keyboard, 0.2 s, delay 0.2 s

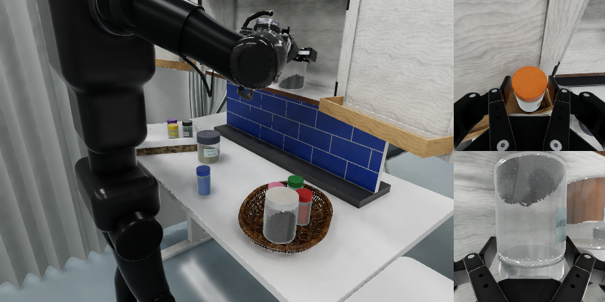R 204 130 973, 44 31 84, -88 -1 47, 86. L -170 129 1298, 68 60 42, 53 0 -85, 55. Camera 519, 0 41 91, 100 0 0

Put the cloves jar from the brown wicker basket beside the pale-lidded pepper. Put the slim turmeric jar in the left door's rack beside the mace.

R> a11 r6 s19 L> a10 r13 s8 x1
